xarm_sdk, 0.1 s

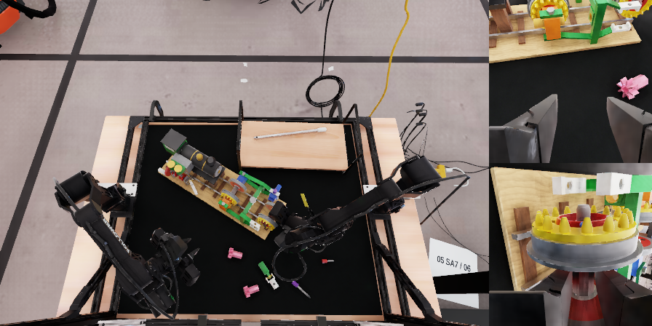R -53 -77 76, 42 66 -62, 32 53 79, 16. L -158 174 132, 54 -55 -64, -70 -71 2, 35. Camera -297 6 1043, 41 1 -91, 1 -100 -1
right.set_servo_cartesian([-53.1, -76.9, 75.8, 128.1, 0.5, 147.8])
right.set_gripper_position(169)
left.set_servo_cartesian([-158.4, 174.0, 131.9, 178.1, -50.4, -42.9])
left.set_gripper_position(372)

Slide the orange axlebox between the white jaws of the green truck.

right.set_gripper_position(0)
left.set_servo_cartesian([-163.2, 186.7, 127.5, 178.3, -48.4, -42.2])
left.set_gripper_position(360)
